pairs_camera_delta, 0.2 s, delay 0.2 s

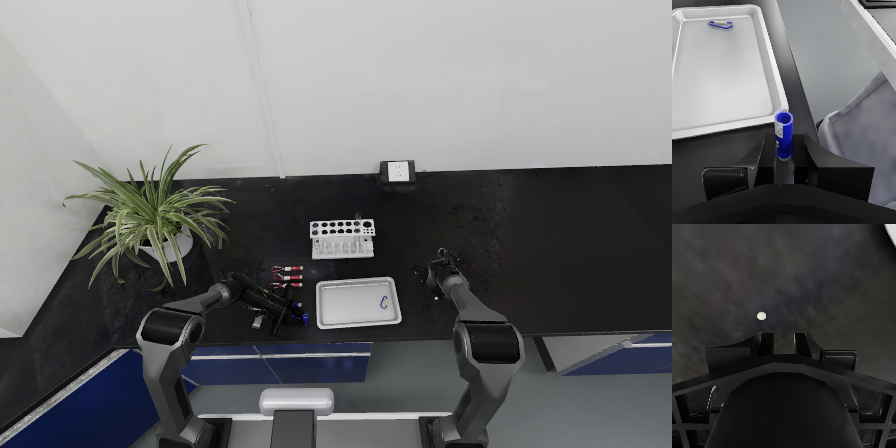R 309 200 949, 19 38 91, -75 -54 38, 18. L -104 286 902, 76 52 38, -16 73 -66, 12. Camera 921, -3 -63 -77

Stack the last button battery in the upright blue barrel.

R: position x=+15 y=+11 z=+5 rotation rx=-1.3 ry=+1.7 rz=+0.2 grip=+1 | L: position x=+0 y=+0 z=+0 rotation rx=+0.1 ry=+0.0 rz=+0.0 grip=-12
